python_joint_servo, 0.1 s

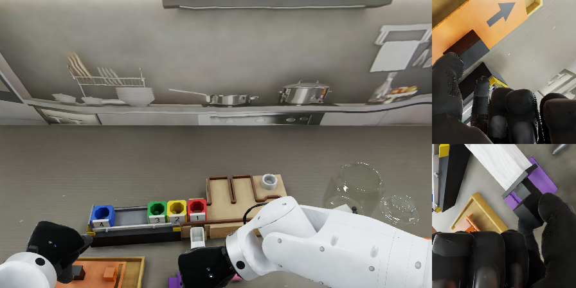R joints -41 -54 5 -90 -107 -34 -26, 341 21 56, 16 -3 -99, 11 -99 4, 12, tips -14 -135 174, -16 -165 171, -13 -137 112, 2 -131 102, 13 -132 90. L joints 92 -22 -47 -123 74 36 -33, 364 269 88, 6 -1 -100, 100 6 6, 33, tips -3 130 184, -4 177 182, 2 139 117, 13 138 107, 27 128 86. Camera 73 -8 682, 73 0 -68, 1 -100 1
right.servo_j([-0.713, -0.950, 0.088, -1.575, -1.869, -0.587, -0.453])
right.gripper.move(0.012)
right.move_thumb(-0.014, -0.135, 0.174)
right.move_index(-0.016, -0.165, 0.171)
right.move_middle(-0.013, -0.137, 0.112)
right.move_ring(0.002, -0.131, 0.102)
right.move_little(0.013, -0.132, 0.090)
left.servo_j([1.612, -0.382, -0.812, -2.155, 1.289, 0.637, -0.569])
left.gripper.move(0.033)
left.move_thumb(-0.003, 0.130, 0.184)
left.move_index(-0.004, 0.177, 0.182)
left.move_middle(0.002, 0.139, 0.117)
left.move_ring(0.013, 0.138, 0.107)
left.move_little(0.027, 0.128, 0.086)

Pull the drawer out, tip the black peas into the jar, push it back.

right.servo_j([-0.702, -0.964, 0.087, -1.543, -1.874, -0.590, -0.470])
right.gripper.move(0.000)
right.move_thumb(-0.014, -0.136, 0.174)
right.move_index(-0.016, -0.166, 0.171)
left.gripper.move(0.034)
left.move_thumb(-0.002, 0.130, 0.183)
